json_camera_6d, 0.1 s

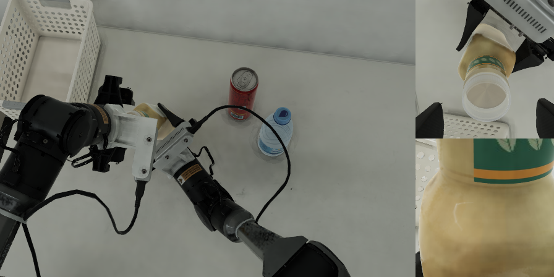R -114 -34 897, -57 -76 31, 75 -64 -16, 65. L -139 -25 743, 18 -5 98, -18 98 8, 62. Camera 931, 0 -36 -93
{"right": {"position": [-0.114, -0.034, 0.897], "rotation": [-0.323, -0.144, -0.936, 0.753, -0.638, -0.161], "gripper": 0.065}, "left": {"position": [-0.139, -0.025, 0.743], "rotation": [0.968, 0.187, -0.167, -0.175, 0.981, 0.079], "gripper": 0.062}}

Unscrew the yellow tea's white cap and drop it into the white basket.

{"right": {"position": [-0.114, -0.034, 0.897], "rotation": [-0.322, -0.143, -0.936, 0.753, -0.638, -0.161], "gripper": 0.024}, "left": {"position": [-0.136, -0.029, 0.759], "rotation": [0.970, 0.176, -0.169, -0.167, 0.984, 0.070], "gripper": 0.062}}
